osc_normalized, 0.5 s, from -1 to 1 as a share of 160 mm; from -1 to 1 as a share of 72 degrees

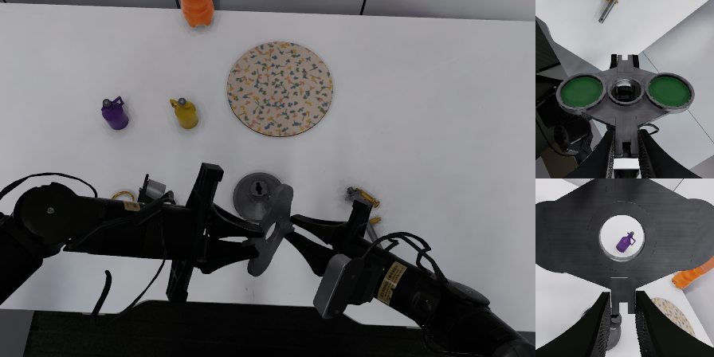R 250 -62 212, 49 81 -31, 80 -27 54, 18. L 219 -1 288, 5 -87 -49, 80 -26 54, 18. Camera 104 -28 872, 31 1 -95, 4 -100 0

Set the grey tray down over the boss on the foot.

[0.001, 0.002, 0.000, 0.001, -0.007, 0.001, 0.31, 0.005, 0.005, -0.005, 0.009, -0.007, 0.000, 1.00]
